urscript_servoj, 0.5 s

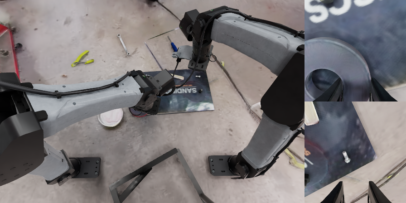R joints 24 120 99 -68 20 -43, 396 -200 89, 16 -30 -94, 90 -36 27, 27. L joints -53 110 73 -48 -6 -37, 232 32 28, 13 0 -99, -27 -96 -4, 31. Camera 55 13 567, 35 -1 -94, -1 -100 1
servoj([0.4125, 2.0906, 1.7251, -1.1797, 0.3505, -0.7557]) # right
rq_move(184) # right
servoj([-0.9224, 1.9222, 1.2676, -0.8342, -0.1043, -0.6428]) # left
rq_move(175) # left

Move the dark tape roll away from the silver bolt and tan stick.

servoj([0.4037, 2.3272, 1.9674, -1.4453, 0.3844, -0.9514]) # right
rq_move(186) # right
servoj([-0.9256, 1.9215, 1.2525, -0.7704, -0.1000, -0.6556]) # left
rq_move(192) # left
